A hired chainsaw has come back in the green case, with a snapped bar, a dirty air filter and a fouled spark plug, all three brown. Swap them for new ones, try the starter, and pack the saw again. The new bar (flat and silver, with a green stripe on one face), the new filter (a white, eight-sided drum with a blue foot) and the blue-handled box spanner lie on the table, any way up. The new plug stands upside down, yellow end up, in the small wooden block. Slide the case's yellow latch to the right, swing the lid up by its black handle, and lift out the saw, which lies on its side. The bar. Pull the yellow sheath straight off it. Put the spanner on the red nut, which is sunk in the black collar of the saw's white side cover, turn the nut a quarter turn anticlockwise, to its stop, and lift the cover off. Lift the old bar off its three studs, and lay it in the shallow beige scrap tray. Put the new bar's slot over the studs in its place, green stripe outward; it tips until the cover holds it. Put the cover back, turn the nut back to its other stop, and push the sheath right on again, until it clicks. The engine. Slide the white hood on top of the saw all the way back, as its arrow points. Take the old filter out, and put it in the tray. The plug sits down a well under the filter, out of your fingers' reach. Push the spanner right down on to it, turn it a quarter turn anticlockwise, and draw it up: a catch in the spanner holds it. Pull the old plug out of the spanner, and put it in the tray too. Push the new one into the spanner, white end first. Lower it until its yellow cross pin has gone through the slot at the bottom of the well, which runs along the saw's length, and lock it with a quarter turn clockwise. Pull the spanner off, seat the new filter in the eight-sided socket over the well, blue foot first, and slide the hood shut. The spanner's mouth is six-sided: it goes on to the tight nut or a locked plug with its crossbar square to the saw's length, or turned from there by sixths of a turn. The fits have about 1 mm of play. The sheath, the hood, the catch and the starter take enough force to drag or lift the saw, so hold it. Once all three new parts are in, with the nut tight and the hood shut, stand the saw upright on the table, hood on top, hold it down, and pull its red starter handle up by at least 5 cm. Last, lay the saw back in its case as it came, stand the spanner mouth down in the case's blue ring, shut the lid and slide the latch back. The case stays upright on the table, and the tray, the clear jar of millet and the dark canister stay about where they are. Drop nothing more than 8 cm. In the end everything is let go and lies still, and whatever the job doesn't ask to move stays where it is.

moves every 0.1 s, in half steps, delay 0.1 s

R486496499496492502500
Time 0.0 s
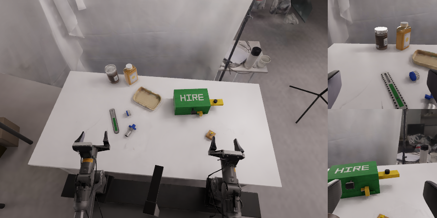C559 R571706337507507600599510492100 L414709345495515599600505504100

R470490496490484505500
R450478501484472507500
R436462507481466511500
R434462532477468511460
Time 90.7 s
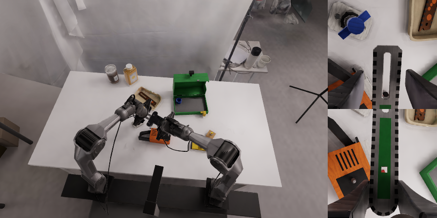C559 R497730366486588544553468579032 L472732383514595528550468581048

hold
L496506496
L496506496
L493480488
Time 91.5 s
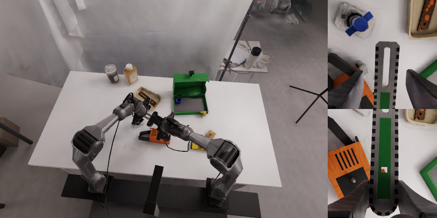C559 R497730366487589544552468579032 L471726381513595527550470581048

R552490497486494493490 L480496497511512513500
R575494488476488493490 L474518503513520521500
R585496477470484496490 L466530506518524527500
R567498476474484499490 L472524506515522523500
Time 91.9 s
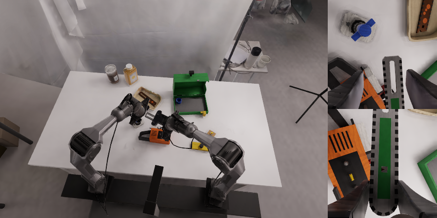C559 R507730365489593534545474585032 L467726380507595530558471576048

R560504467474480505490 L474522507517526525507
R558508463472476510490 L472524508520530527507
R556510459473470518490 L472526508520536531500
R550510457475468525490 L474526505520538531500
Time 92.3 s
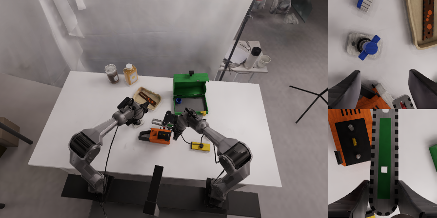C559 R517731361484597520536486592032 L463730381500593536570474567054

R540510462484470533490 L478524503520540531500
R534512466490472539490 L482522503520542529500
R533522474500478540490 L486522501518544527500
R533530484506482540490 L490520499516544527500
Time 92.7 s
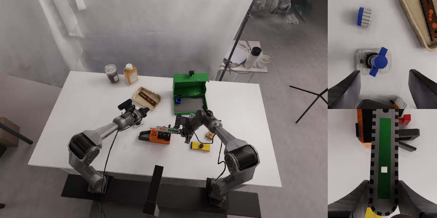C559 R525734355466594506520501598032 L459734381493589545585482549054

R520540493508490528490 L494520494514546527500
R506546502507498518490 L498520492512546527500
R498534504502502508490 L499524490511546525500
R498520502500504504490 L501528488509546524500
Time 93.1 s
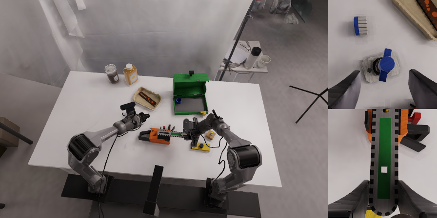C559 R529741354453588507513499599032 L457739380492584553597495524054

R498508500498504504490 L502536494507534516500
R498504496496504504490 L502538500504520508500
R498504496496504504490 L500538504502510504500
R500504496496506504490 L498536502500506502500
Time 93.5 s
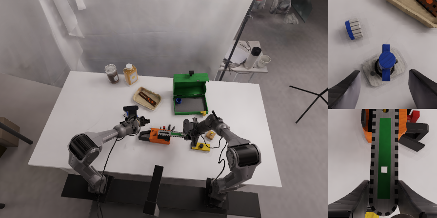C559 R529741355453588508513498599032 L458743380494582557599500510054

R500504496 L498530500
L498526500
L496524500
L494526500
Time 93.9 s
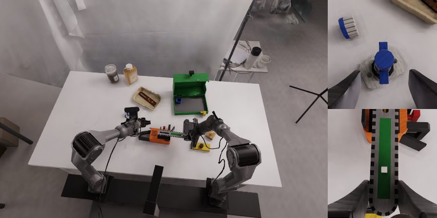C559 R528742354452587507515500599032 L458747381495582557600500508054

L492526500
L492526500
L494520498
L494514496
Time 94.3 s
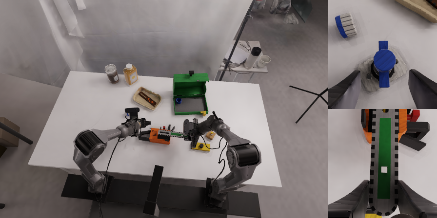C559 R528742354452587507515500599032 L458749381495582557600500508054

L494510496
L492510496
L492510494
L492510494
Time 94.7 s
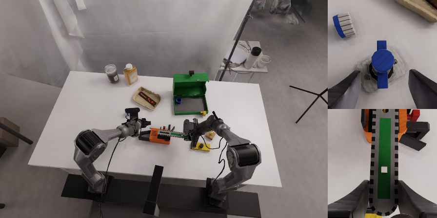C559 R528742354452587507515500599032 L459750381496582557600500508054

L494508496
L496504498
hold
hold
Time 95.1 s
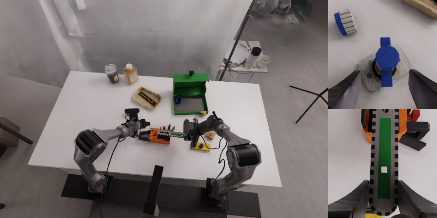C559 R529742354452587507515500599032 L458751381495582557600501508054

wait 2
R498506502502498500490
R498512502
R498510502
R498506500
R498508500
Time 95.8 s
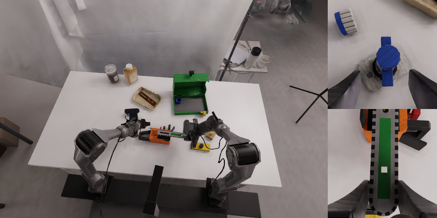C559 R528743354452587508514499599032 L458751381495582557600501508054

R498512498
R498518498
R498518500
R498518500
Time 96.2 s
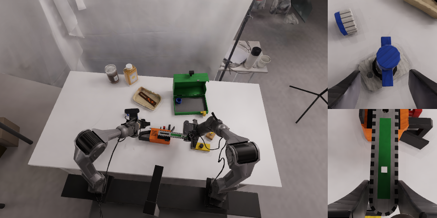C559 R528745354452587508515499599032 L458751381495582557600501508054

R498518500
R500516500
R500516500
R498516500
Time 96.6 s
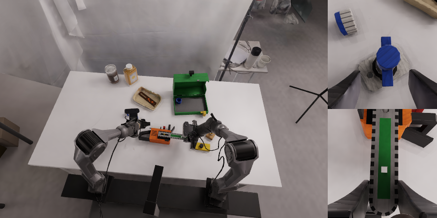C559 R528749354452587508514499599032 L458751381495582557600501508054

R500514500
R500508500
hold
hold
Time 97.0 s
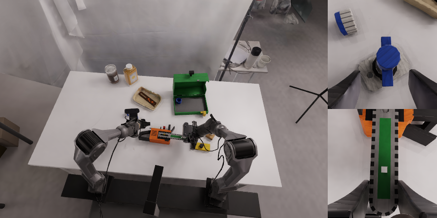C559 R528750354452587508514499599032 L458751381495582557600501508055

hold
L499516514
L497532526
L498540534
L502536536
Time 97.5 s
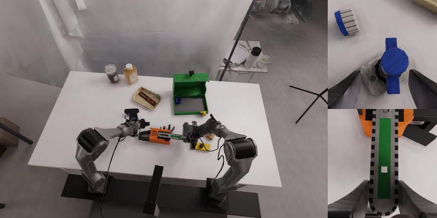C559 R528750354452587508514499599032 L456755382494583556600502507055

L508518528
L507504520
L509496512
L509496510
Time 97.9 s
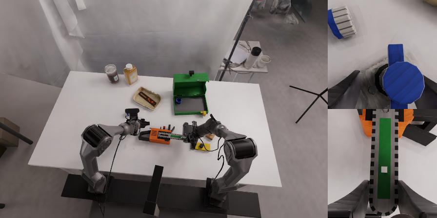C559 R528750354452587508514499599032 L456759385495583556600502507055

L507496510
L507496510
L506496508504500500460
L502498504502500500460
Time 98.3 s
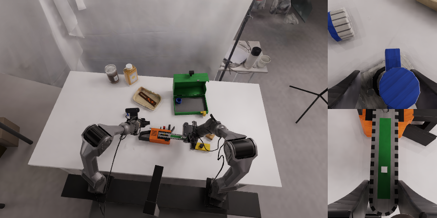C559 R528750354452587508514499599032 L457758386495582556600501507040

L502498502502500500460
L502500500500500502466
L500500500500500500466
L500500500500500502466
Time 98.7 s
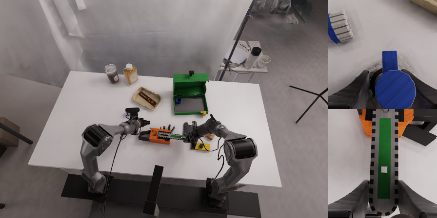C559 R528750354452587508514499599032 L457758386495582557600501507035

L498482498
L498464498
L502434498502500500490
L508412498502502498490
L536398494506512500490
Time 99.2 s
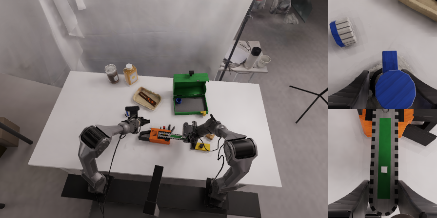C559 R528750354452587508514499599032 L457751387495582557600501507035

L561396489508522500490
L585406473506532500490
L594416463506540500490
L592438455502540500490
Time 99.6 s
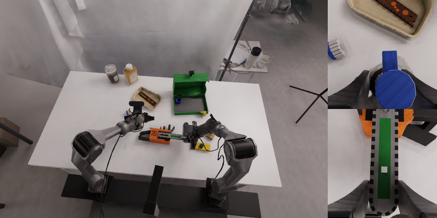C559 R528750354452587508514499599032 L467737385502580560600502495035

L583454451500538500490
L566466458500532500490
L564474454500532500490
L567478450498534498490
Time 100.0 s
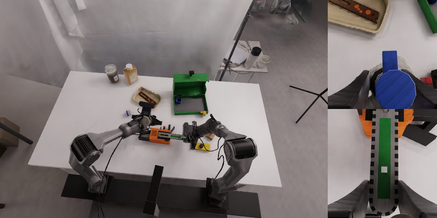C559 R528750354452587508514499599032 L481731377513581558596504473035

L560480457498530496490
L560486453498532496490
L565490446500534496490
L560490453500530494490
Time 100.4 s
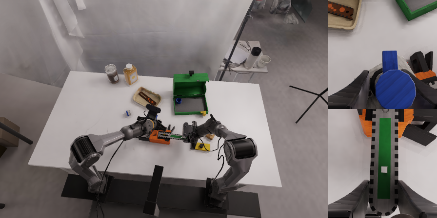C559 R528750354452587508514499599032 L489731370522582552590504456035

L556494455500528494490
L548500461500526494490
L546504463500524494490
L538506470498520494490
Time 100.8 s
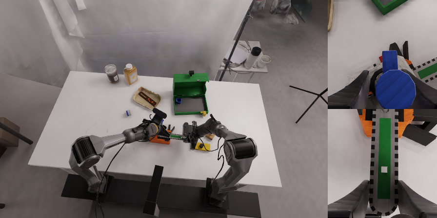C559 R528750354452587508514499599032 L496731364530582549583503444035

L525514477498512496490
L515520485498508496490
L511522489500504496490
L510520491
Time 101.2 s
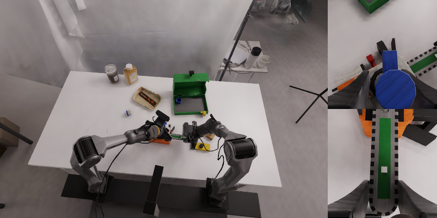C559 R528750354452587508514499599032 L499733362532583546580502440035

L508518492
L508518492500504498490
L508518492
L508514494
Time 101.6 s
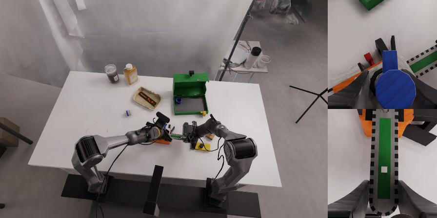C559 R528750354452587508514499599032 L499736361532583546580502440035

L508508494
L506502494
L506500494
L506500494
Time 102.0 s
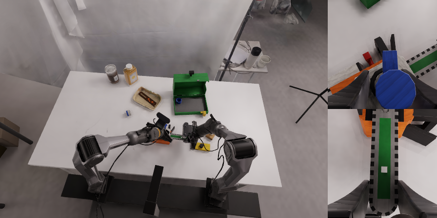C559 R528750354452587508514499599032 L499738361532583546580502440035

L506500494
L504500494
L502500496
hold
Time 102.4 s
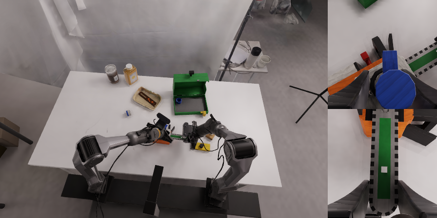C559 R528750354452587508514499599032 L500738360533583546579502439035

hold
hold
L500504500
L500510500500502498490
L500514500
